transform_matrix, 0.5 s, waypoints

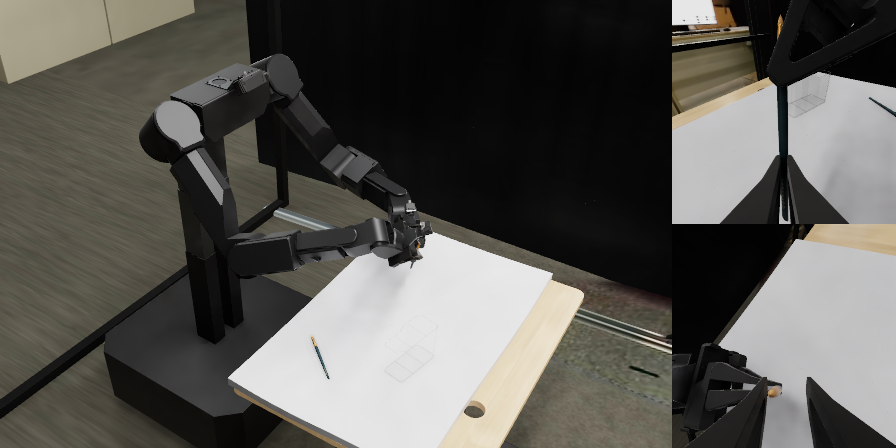R 700 33 167, 29 74 -61, 62 -63 -47, 30. L 669 72 112, 64 -75 -17, -76 -65 0, 5. Base. Camera 1351 -1279 1243, -47 68 -56, 83 56 0
right matrix: 0.732 0.616 0.291 0.700 0.239 -0.631 0.738 0.033 0.638 -0.471 -0.609 0.167; gripper: 0.030
left matrix: 0.110 -0.762 0.638 0.669 -0.130 -0.648 -0.751 0.072 0.985 -0.001 -0.170 0.112; gripper: 0.005
base: 0.000 0.000 0.000

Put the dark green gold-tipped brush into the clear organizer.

right matrix: 0.727 0.622 0.290 0.699 0.243 -0.628 0.739 0.038 0.642 -0.467 -0.608 0.168; gripper: 0.000
left matrix: 0.111 -0.762 0.638 0.669 -0.130 -0.648 -0.750 0.072 0.985 0.001 -0.171 0.111; gripper: 0.000
